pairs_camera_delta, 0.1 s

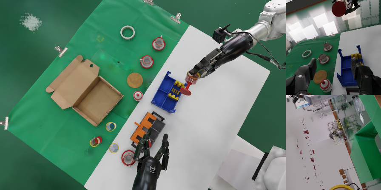R 185 -71 532, -83 55 -4, 23 40 89, 47. L 54 141 527, 28 -85 44, 87 43 26, 60. Camera 886, 0 -15 -99

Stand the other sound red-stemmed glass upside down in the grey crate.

R: position x=-20 y=+21 z=-4 rotation rx=-9.5 ry=+1.1 rz=+1.0 grip=-15 | L: position x=+2 y=-9 z=-10 rotation rx=+1.0 ry=+9.1 rz=-3.4 grip=+2
